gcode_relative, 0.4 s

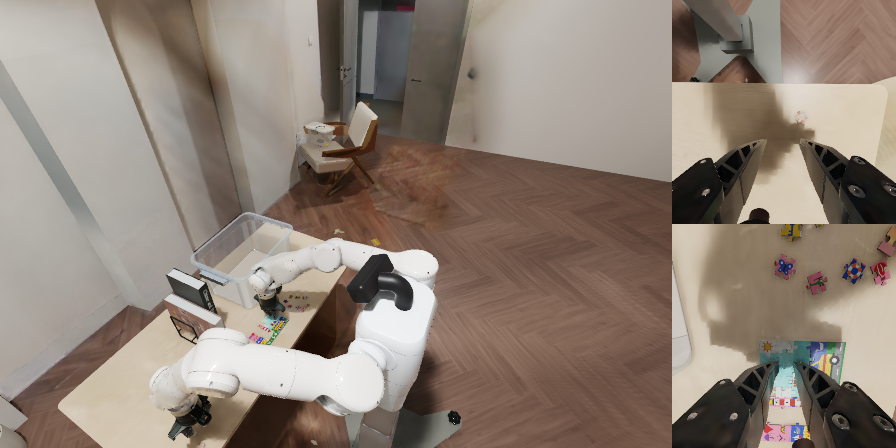R 531 -58 15, 0 0 -100, -100 -9 0, 24. L 419 393 72, 0 0 -100, -11 99 0, 39. Camera -158 501 1169, 43 -67 -61, -84 -54 0

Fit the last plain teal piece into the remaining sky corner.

T1 G91 G1 X1.8 Y-2.0 Z2.0 A0.1 B0.4 C-0.2 S0.0
T2 G91 G1 X0.0 Y0.0 Z0.0 A0.0 B0.0 C0.0 S39.7
